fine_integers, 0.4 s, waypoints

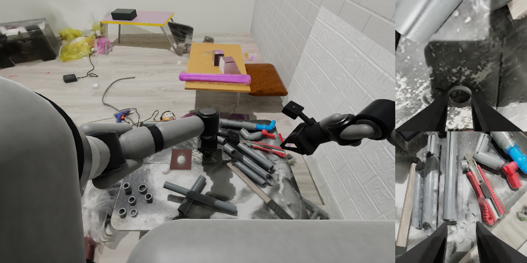R 456 -208 132, 37 40 -84, 72 -69 -1, 30. L 511 37 12, 0 0 -100, -100 7 0, 24. Base. Camera 63 58 611, 68 2 -73, 1 -100 -2
45596,-20822,13238,-25826,-11027,-7615,3018,51094,3677,1194,21439,-22943,47,2405,0,0,0

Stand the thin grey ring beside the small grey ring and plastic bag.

45571,-20799,13237,-25820,-11026,-7609,3018,51022,3088,5787,21446,-22910,323,1827,0,0,0
